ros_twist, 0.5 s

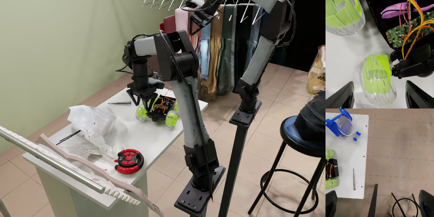R 280 -273 299, 46 1 -89, 2 -100 0, 98. L 348 47 68, -2 1 -100, -98 22 3, 63. Camera -177 752 670, 43 -70 -58, -85 -52 0

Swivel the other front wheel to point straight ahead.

right_twist: {linear: {x: 0.000, y: 0.000, z: 0.000}, angular: {x: 0.00, y: 0.00, z: 0.00}}
right_gripper: {position: 0.098}
left_twist: {linear: {x: -0.001, y: 0.000, z: -0.001}, angular: {x: 0.00, y: 0.01, z: 0.00}}
left_gripper: {position: 0.052}
